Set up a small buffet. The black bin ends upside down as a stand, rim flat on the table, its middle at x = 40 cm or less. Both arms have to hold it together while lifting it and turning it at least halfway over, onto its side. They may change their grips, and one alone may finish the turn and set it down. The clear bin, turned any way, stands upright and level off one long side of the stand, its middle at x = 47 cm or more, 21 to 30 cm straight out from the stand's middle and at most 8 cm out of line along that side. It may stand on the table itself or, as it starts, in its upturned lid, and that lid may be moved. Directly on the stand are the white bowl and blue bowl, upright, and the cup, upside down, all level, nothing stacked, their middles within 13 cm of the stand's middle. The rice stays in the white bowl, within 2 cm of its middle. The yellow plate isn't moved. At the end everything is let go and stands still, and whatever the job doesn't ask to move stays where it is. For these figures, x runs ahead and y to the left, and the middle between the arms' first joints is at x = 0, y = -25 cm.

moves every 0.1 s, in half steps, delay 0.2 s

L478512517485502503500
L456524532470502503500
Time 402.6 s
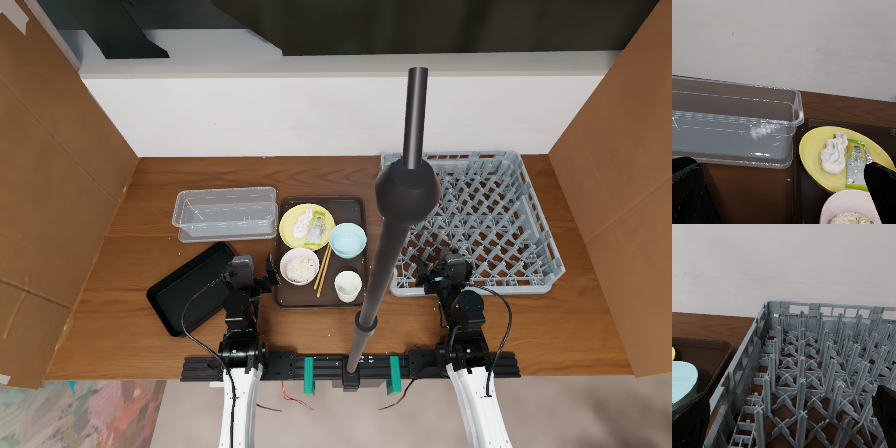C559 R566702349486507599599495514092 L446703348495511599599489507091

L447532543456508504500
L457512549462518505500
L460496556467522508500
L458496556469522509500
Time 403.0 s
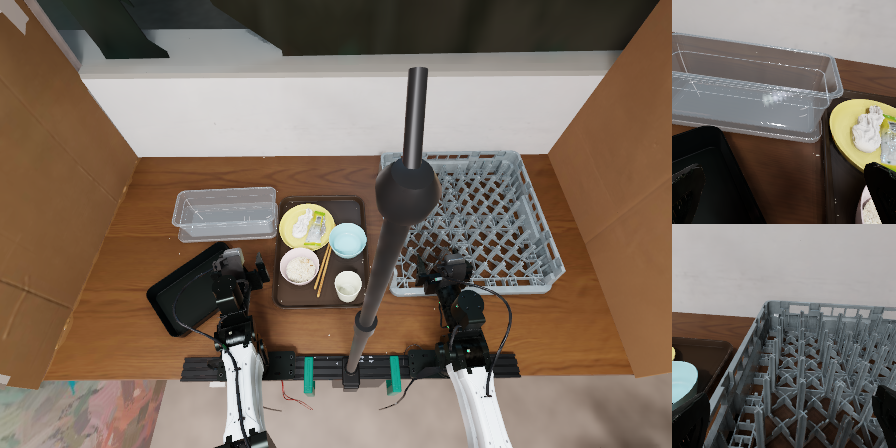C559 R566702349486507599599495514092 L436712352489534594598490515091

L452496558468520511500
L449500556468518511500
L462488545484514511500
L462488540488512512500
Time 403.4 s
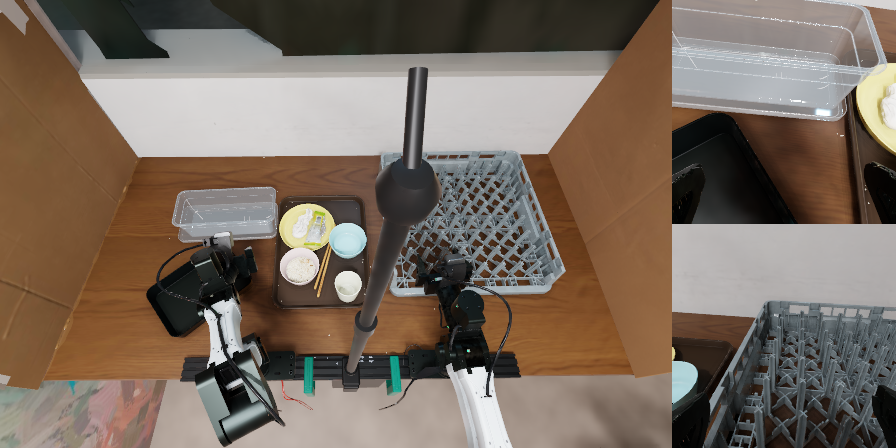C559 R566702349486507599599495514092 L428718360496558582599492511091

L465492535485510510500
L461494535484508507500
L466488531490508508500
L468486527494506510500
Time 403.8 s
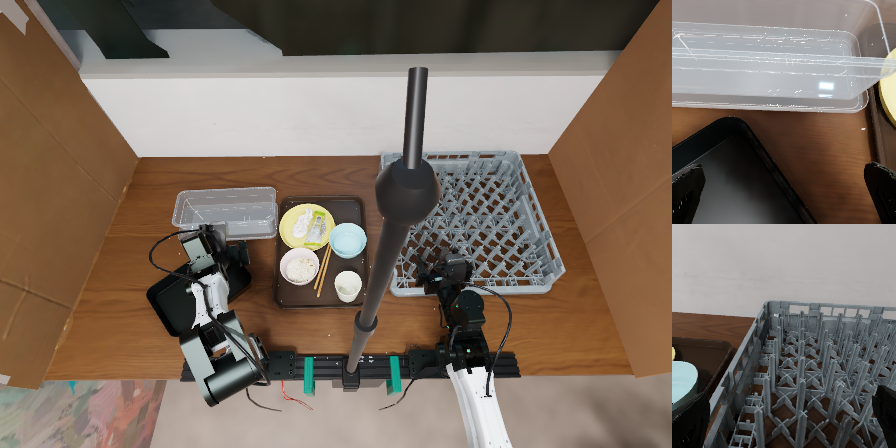C559 R566702349486507599599495514092 L423720365498568573600495507091

L471488525495504509500
L471490522495502509500
L471490522495502509500
L470490519496500507500
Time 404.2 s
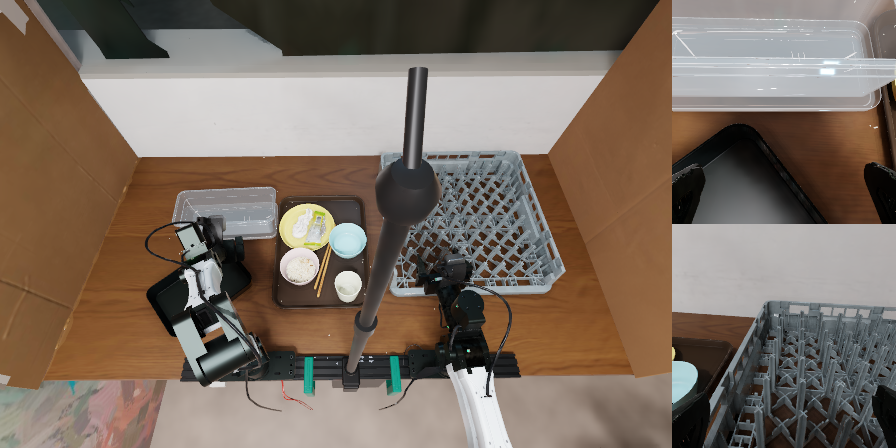C559 R566702349486507599599495514092 L420721367500573568600497504091

L470490519496500507500
L470490519496500507500
L475488518499500506500
L480486514500500507500
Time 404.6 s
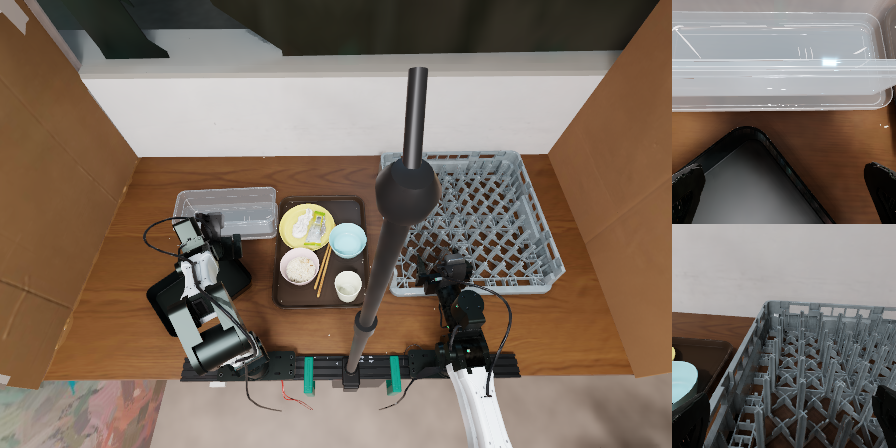C559 R566702349486507599599495514092 L418722369500576564600497504091

L482486510501500505500
L484486511
L484484511
L484484511
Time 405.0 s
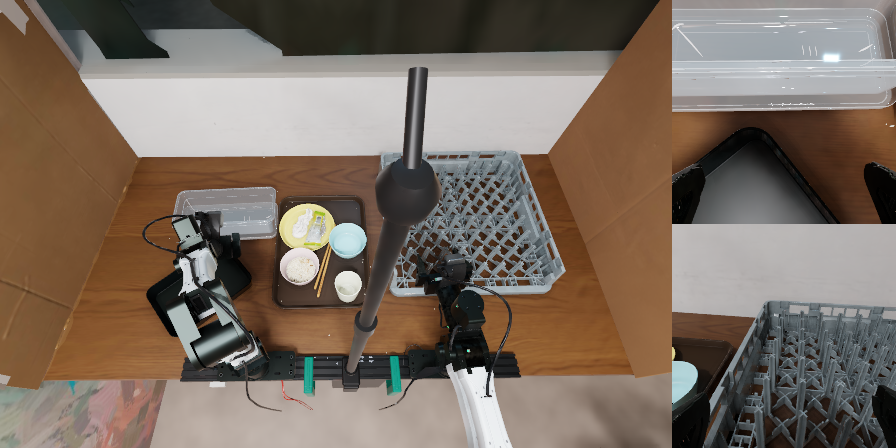C559 R566702349486507599599495514092 L417722369499578563600498503091

L484486511
L484486511504500505500
L484486511
L484486511
L486486512
L486486512
L488486509
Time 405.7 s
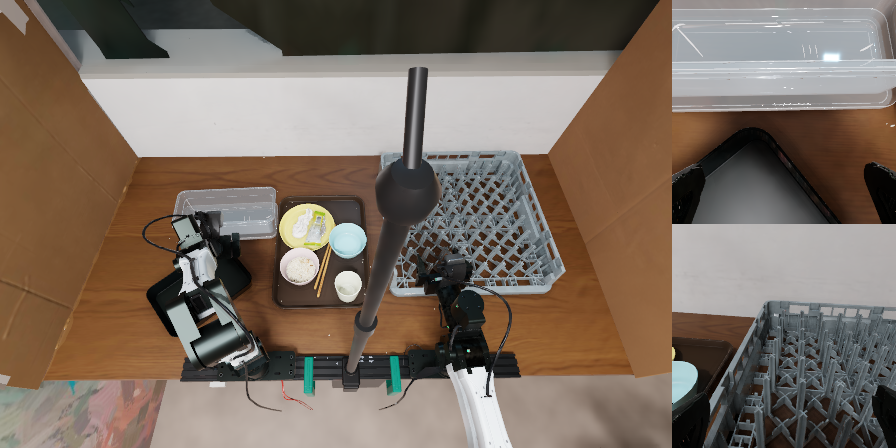C559 R566702349486507599599495514092 L417722370499578563600498503091

L488488509
L488488509
L489488510
L489488510
L489488510
L489488510
L489488510
L493490508
L495496504
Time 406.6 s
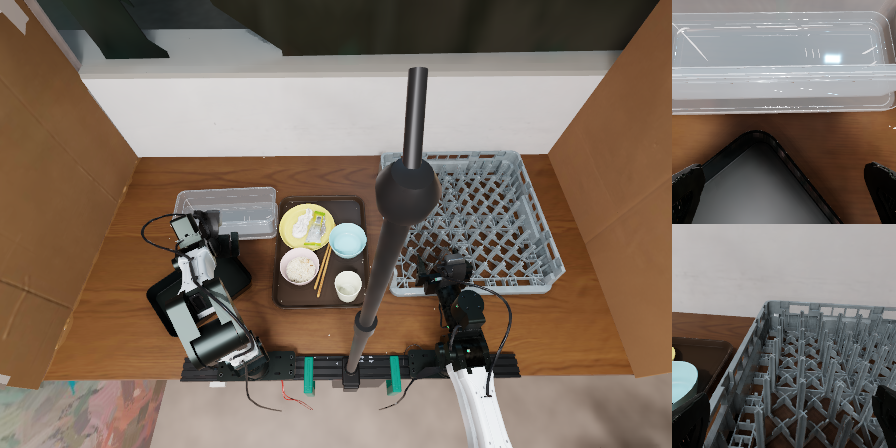C559 R566702349486507599599495514092 L416721370499577563600499503091

hold
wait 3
L498518522
L498540543
L501542533
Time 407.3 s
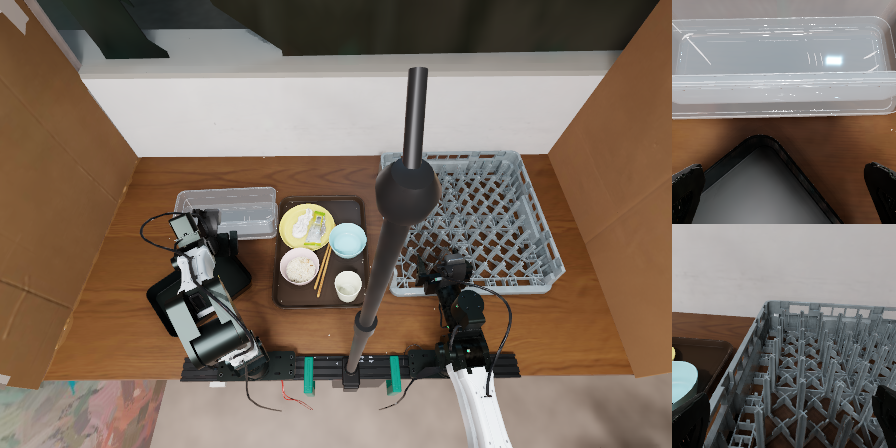C559 R566702349486507599599495514092 L415721371498576565600500503091

L507550535495500497500
L507548548
L510540538
L510538534
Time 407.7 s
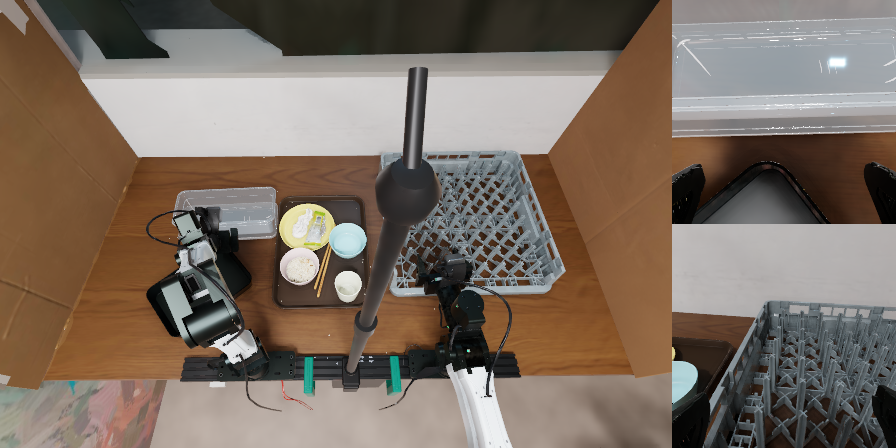C559 R566702349486507599599495514092 L413728378497576565600502503091

L504530544
L505522538
L507516535
L505506535
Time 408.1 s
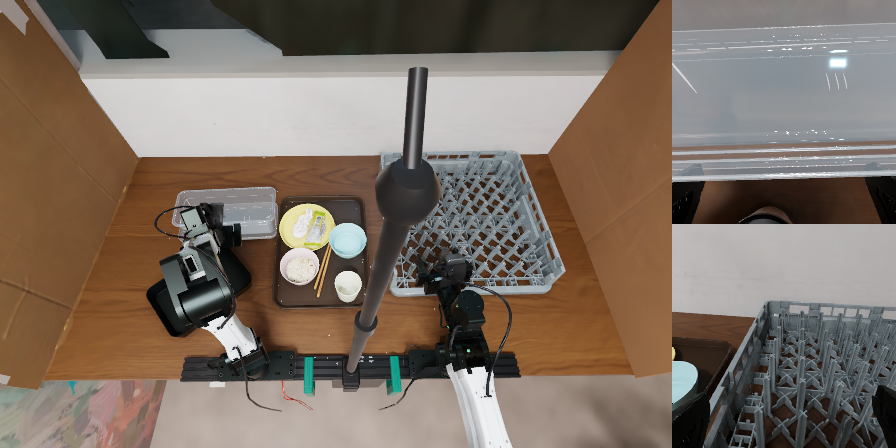C559 R566702349486507599599495514092 L412734385497576565600502503091

L505500535
L508502530
L510502527
L510504527
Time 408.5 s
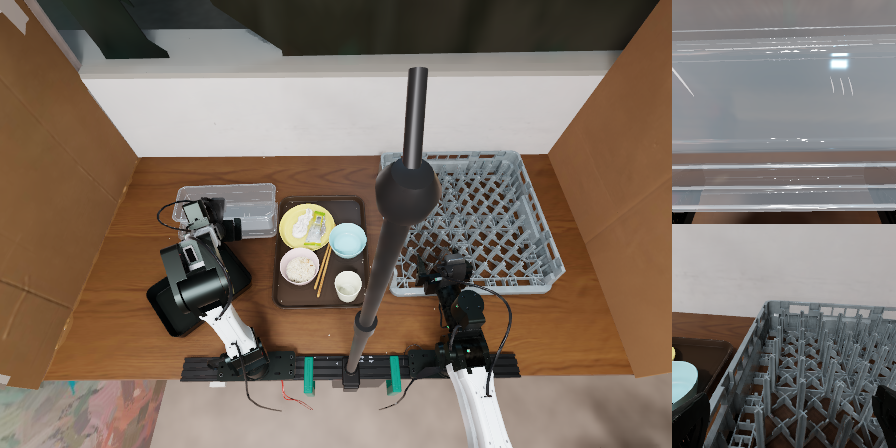C559 R566702349486507599599495514092 L411735391497576565600502503091

L510504522
L510504518
L511504516
L510504518
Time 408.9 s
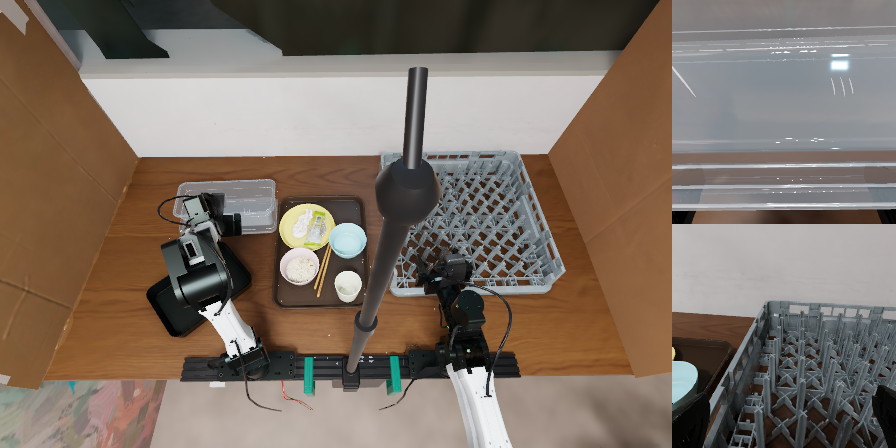C559 R566702349486507599599495514092 L411735395496576565600502503091

L510506518
L512506512
L513504505
L515504502
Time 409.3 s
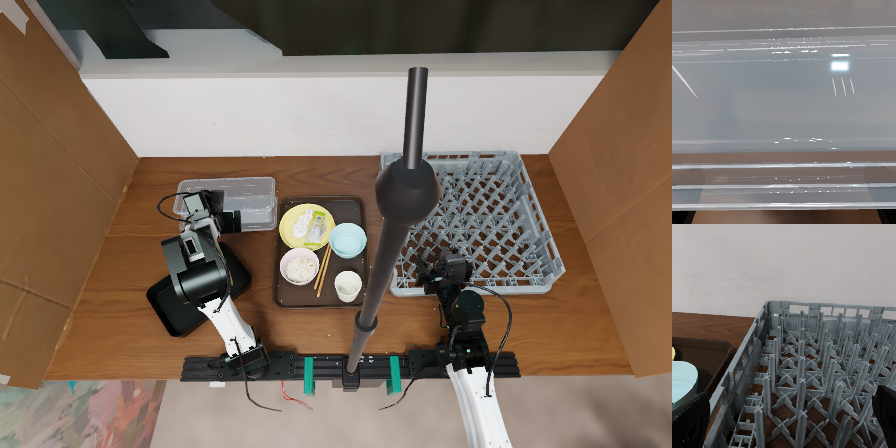C559 R566702349486507599599495514092 L410735397496576565600502503091

L515506502
L515506502
L515504502
L515506502
L515506502
L515506502
L515506502
L515506502
L513504501
L507502500
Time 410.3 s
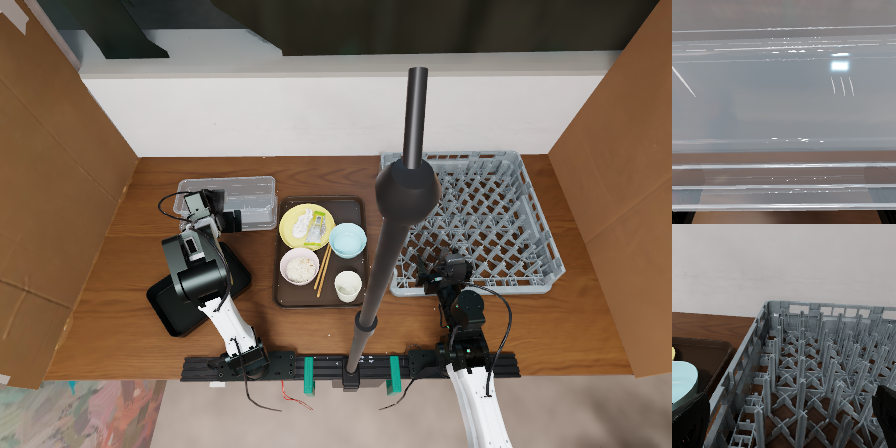C559 R566702349486507599599495514092 L411735398496576565600502503091

hold
hold
hold
R469502505497490498460 L503484476498502499460
R438502510491482495460 L504466454500502500460
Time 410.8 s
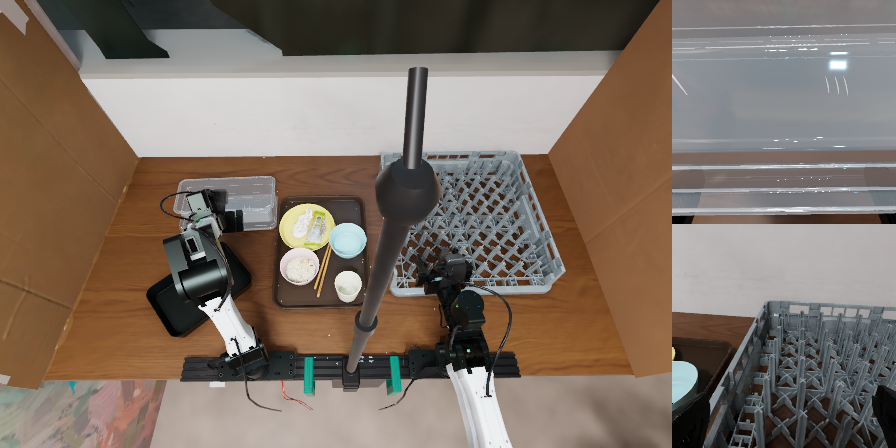C559 R566702349486507599599495514092 L412735398497577564600501503091

R420504513488478493479 L504444438503502499475
R450494510492488493500 L502440445506502501494
R455478513498492496500 L496448451506498501500
R444466516499488497500 L498466448501496498500
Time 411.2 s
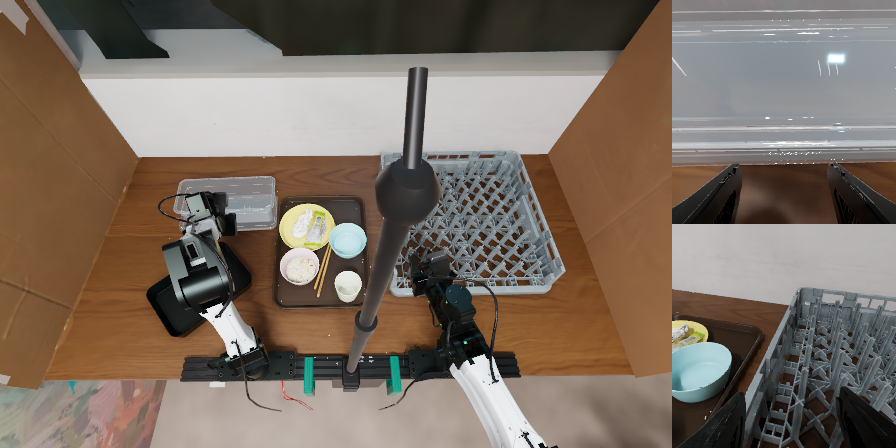C559 R555706350473516595596494529051 L413732392498578562600500504048

R424470518496482495500 L501474440498492496500
R447474515499488497500 L497474454500494496500
R444472516499486497500 L493480461500488496500
R434470517498484499500 L490488462498482492500
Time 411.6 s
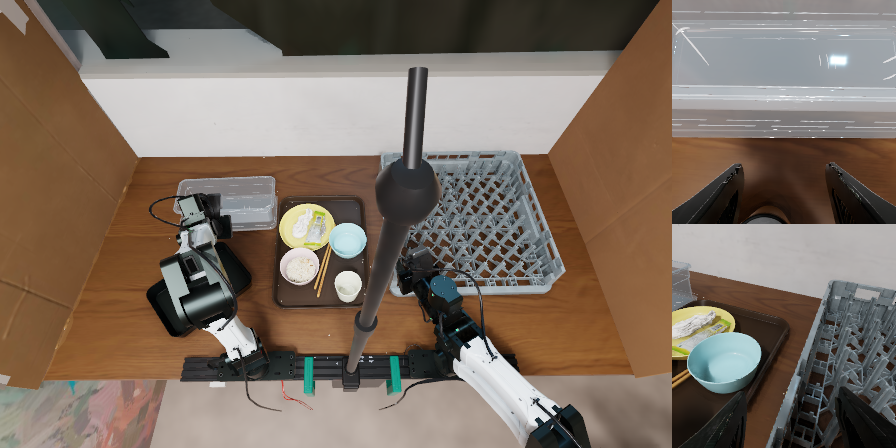C559 R544707352463523590592492539050 L412726386496578562600500506047

R416468520497478498500 L488492461496476491500
R436468518500484500500 L488492465497478494500
R433470516500482500500 L484494468497476494500
R421468516497478501500 L483498467495472492500
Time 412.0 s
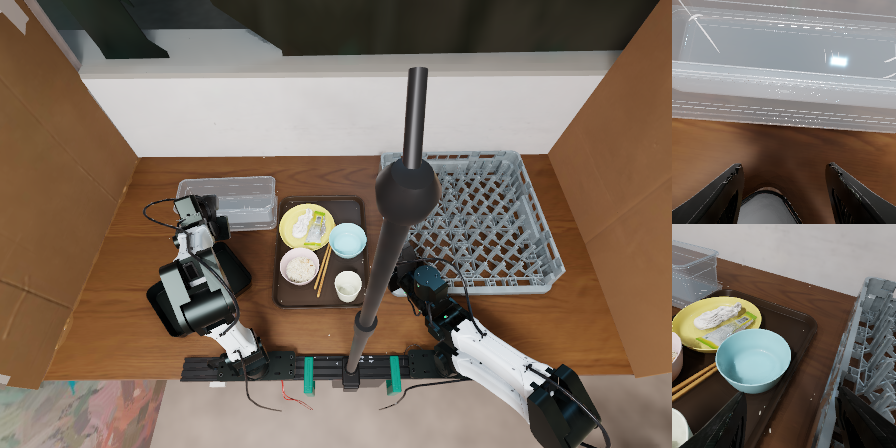C559 R534708354456530585587491549050 L411724383495579560599496514047

R405466519497472501500 L478498466495468492500
R425466514499476502500 L480494472498474496500
R422470510499474502500 L477490472498472496500
R413472509496472502500 L477490472496470495500
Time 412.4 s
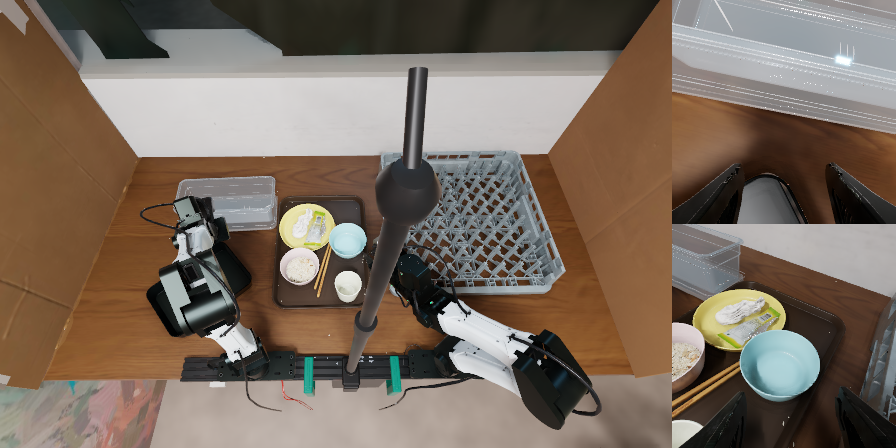C559 R523708356449536578581491557050 L410725381492582557597492525047

R401476511495468501500 L472488472497466494500
R423476508496474502500 L473482482499472497500
R421478504497472501500 L470480484501470498500
R413480502497468498500 L470480484499466497500
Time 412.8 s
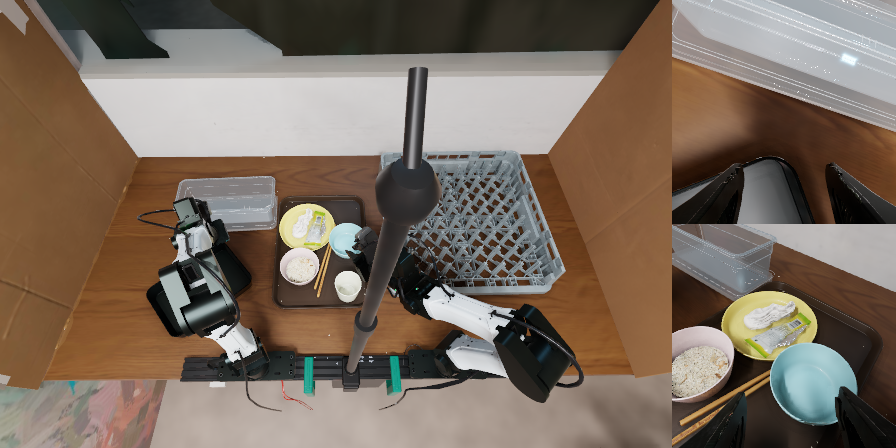C559 R512708358441541569574493567050 L409727378489585551592489537047

R404482501497466498500 L467482481499464495500
R401484499498462499500 L465484481497462494500
R399486498498460499500 L463488480497458494500
R410486495498462499500 L467492481496462495500
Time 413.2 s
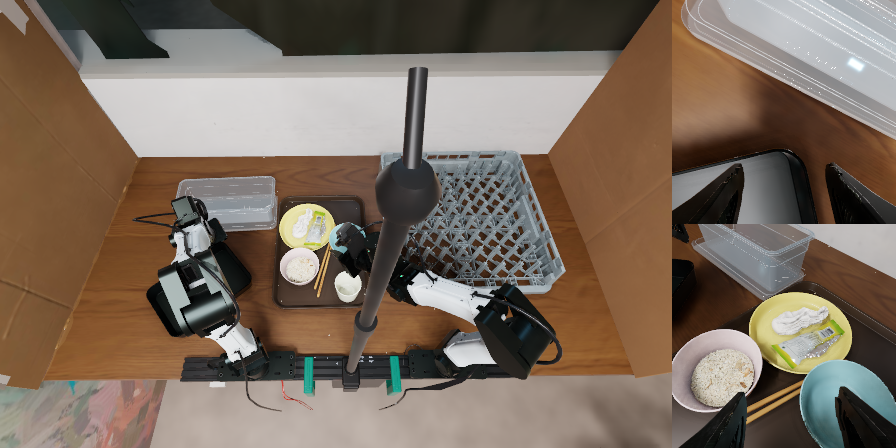C559 R500709359433546558563494577050 L406726376485587547586487550047

R408488490498460499500 L467500478493460491500
R403490487500456500500 L464504474492456490500
R417490488502462501500 L467504478492462493500
R418496482503458499500 L467502478492460493500
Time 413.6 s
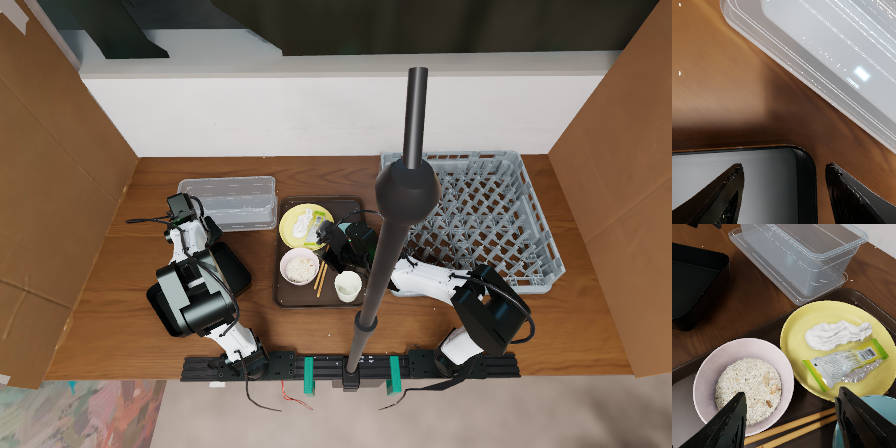C559 R487711360426551544549495587050 L403725374482589541575485565047

R413498479502454497500 L464504474492456490500
R427492482503462499500 L467502478494464494500
R424496479506458501500 L467504478492460493500
R417500475506454501500 L467504473492456490500
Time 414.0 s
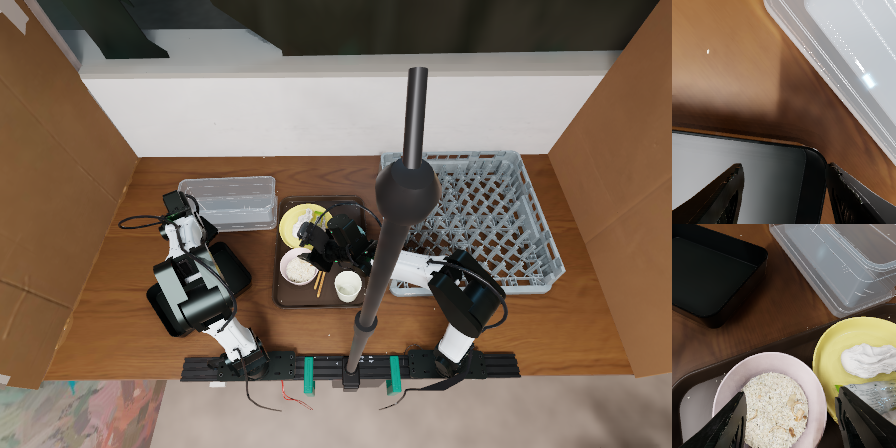C559 R476715358422556528531496595050 L400725371480592533560485578047

R409510469507446500500 L462504470490450489500
R411514462508442498500 L458504468490448489500
R413514458512440500500 L459504471490446489500
R414510456512440503500 L461504472490446489500
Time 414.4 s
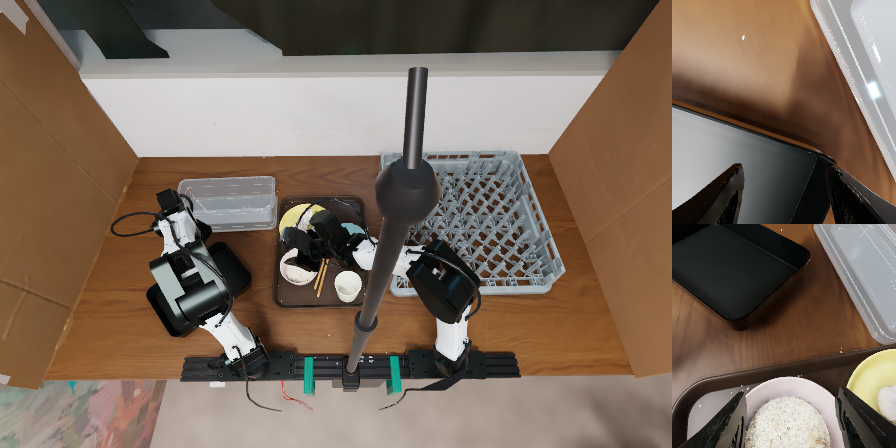C559 R465719356420559511511496599050 L396726368481595523542487590047

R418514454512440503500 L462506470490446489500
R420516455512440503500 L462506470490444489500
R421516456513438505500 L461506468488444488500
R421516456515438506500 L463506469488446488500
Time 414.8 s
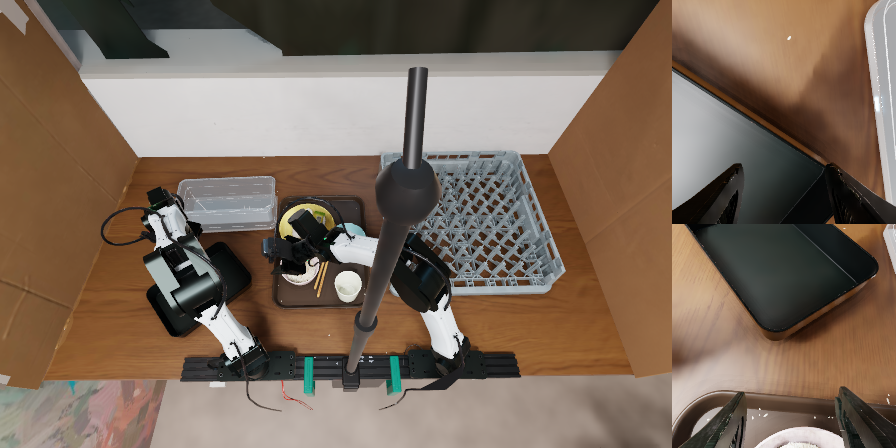C559 R454726350423563490483494598050 L392726365484598512517491598047

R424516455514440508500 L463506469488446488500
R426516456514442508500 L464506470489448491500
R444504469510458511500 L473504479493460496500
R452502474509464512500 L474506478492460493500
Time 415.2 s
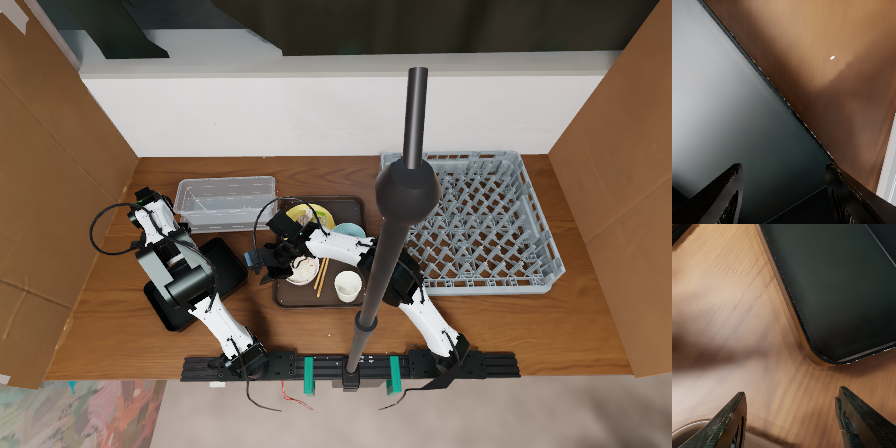C559 R444732344432567471455493589050 L387727361490599502491497600047

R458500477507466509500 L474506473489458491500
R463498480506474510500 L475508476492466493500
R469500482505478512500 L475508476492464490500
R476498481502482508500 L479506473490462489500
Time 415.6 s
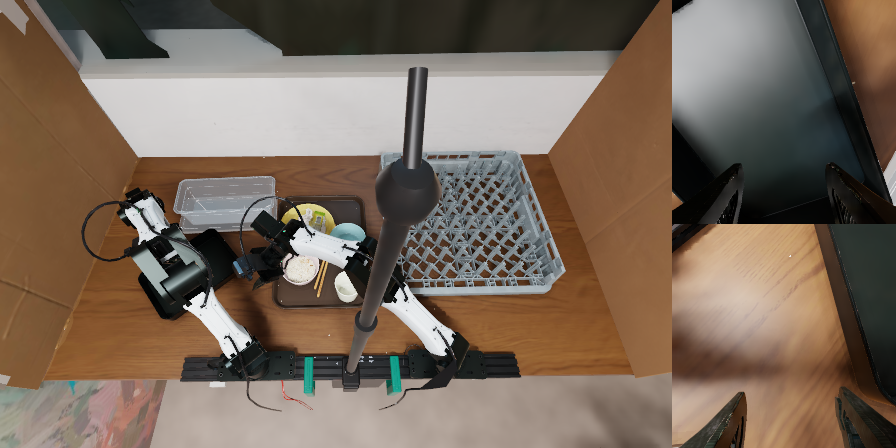C559 R438734342438569462441490580050 L383727359494600496472502596047

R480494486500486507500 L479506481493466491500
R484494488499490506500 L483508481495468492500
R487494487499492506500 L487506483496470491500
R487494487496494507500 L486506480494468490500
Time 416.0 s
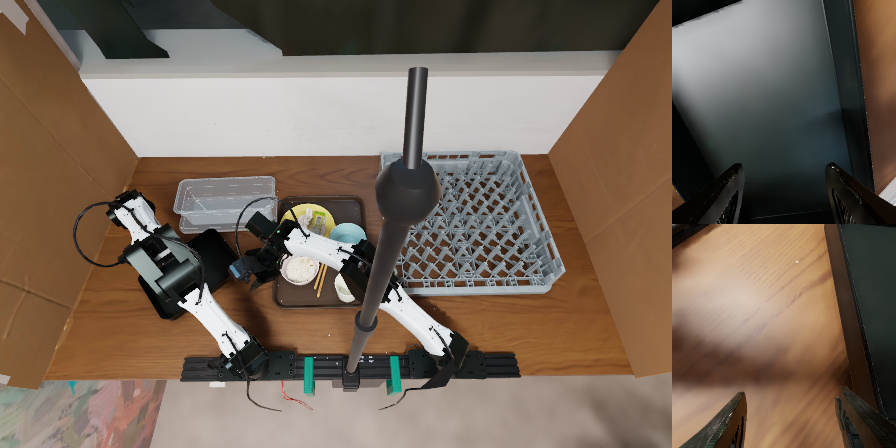C559 R435735341439569460436488576050 L380728356500600491457508590047

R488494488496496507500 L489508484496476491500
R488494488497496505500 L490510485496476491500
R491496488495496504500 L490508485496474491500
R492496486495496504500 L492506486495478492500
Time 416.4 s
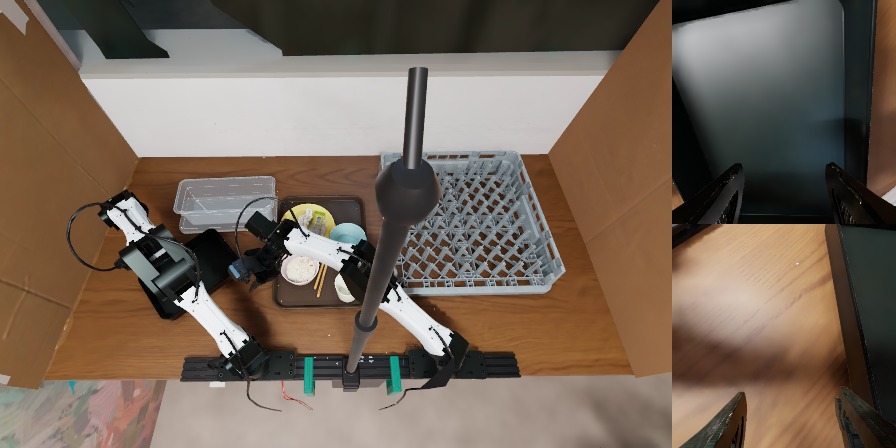C559 R435735341439568460435487575050 L378728355505599488446512583047

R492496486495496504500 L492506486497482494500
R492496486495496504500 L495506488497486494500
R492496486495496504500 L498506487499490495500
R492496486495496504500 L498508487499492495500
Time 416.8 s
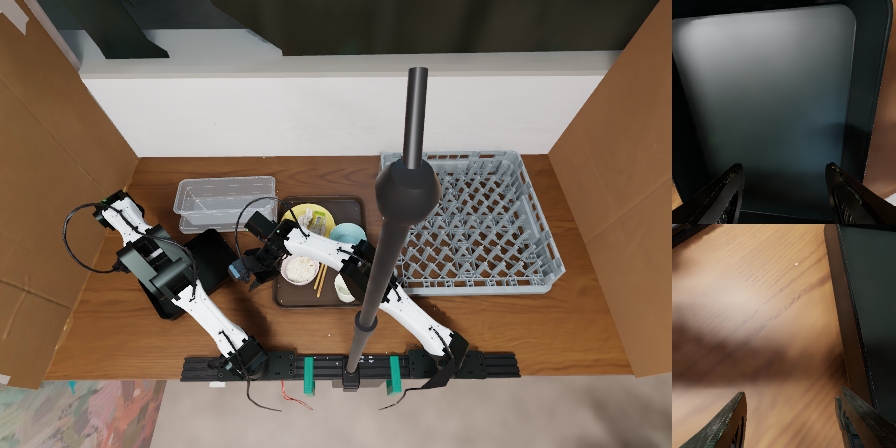C559 R435735341439568460435486575050 L377728354508599487439515578047

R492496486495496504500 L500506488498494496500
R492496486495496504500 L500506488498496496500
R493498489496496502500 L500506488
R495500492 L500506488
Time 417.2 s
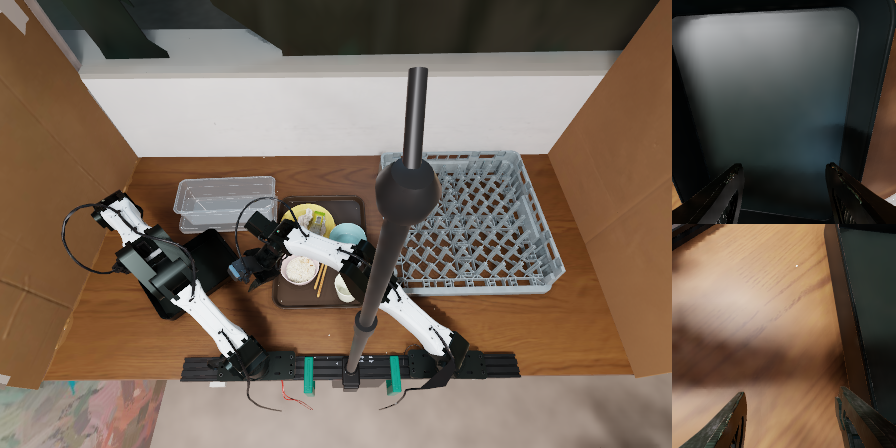C559 R435735340439568459435486575050 L376728354509599487437516576047

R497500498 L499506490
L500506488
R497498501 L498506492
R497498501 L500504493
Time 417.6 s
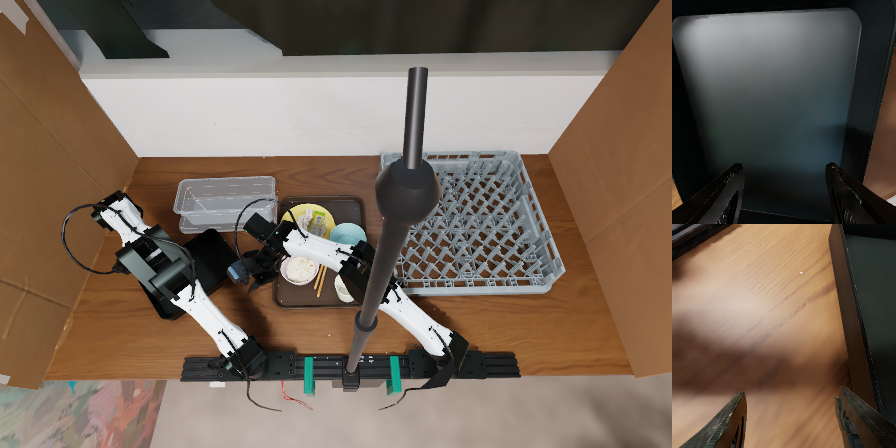C559 R434735339439567457434487574050 L376728354509599487437516576047

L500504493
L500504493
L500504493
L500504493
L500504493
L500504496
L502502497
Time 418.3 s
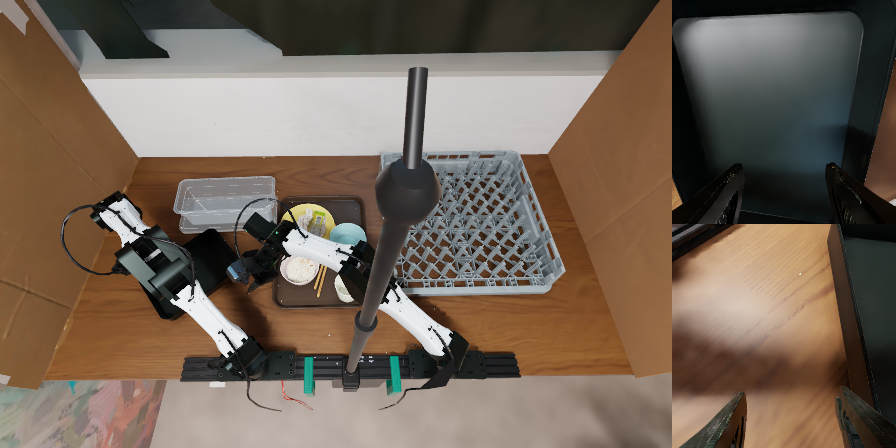C559 R434735339439567457434487574050 L376729353510599486437517576047

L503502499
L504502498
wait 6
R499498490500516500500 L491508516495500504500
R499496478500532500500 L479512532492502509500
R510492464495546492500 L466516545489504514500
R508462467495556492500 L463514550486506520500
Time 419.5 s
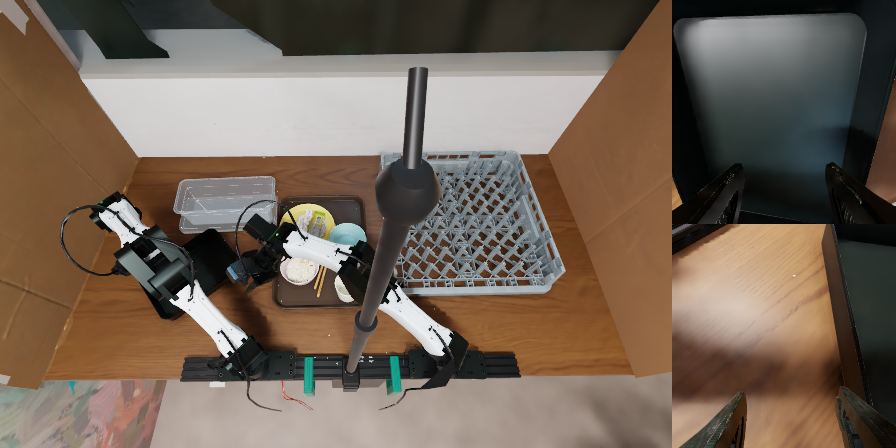C559 R433737339436565459436484575050 L375729353511598486436518575047

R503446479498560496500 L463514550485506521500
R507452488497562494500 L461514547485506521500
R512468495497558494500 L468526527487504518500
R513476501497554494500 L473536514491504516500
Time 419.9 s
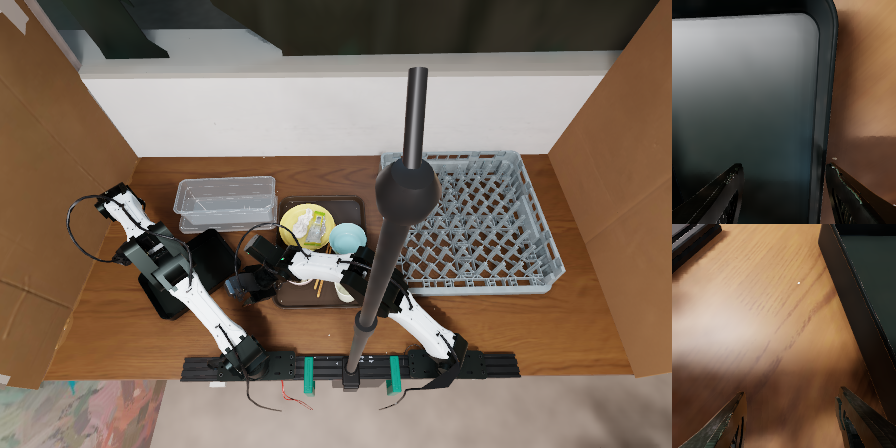C559 R432737330429565472452484586050 L370733361505598480436519575047

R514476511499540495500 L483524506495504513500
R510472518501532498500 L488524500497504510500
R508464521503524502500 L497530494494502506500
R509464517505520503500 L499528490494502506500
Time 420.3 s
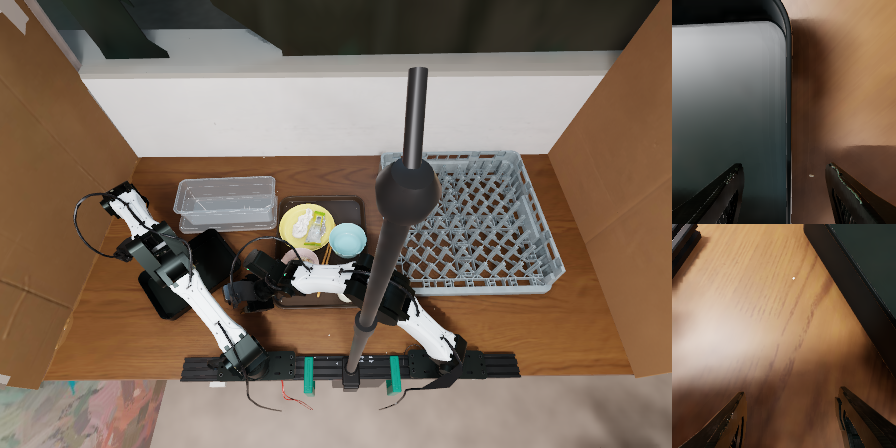C559 R433738327428568484468488594050 L367738364501597477436518575047

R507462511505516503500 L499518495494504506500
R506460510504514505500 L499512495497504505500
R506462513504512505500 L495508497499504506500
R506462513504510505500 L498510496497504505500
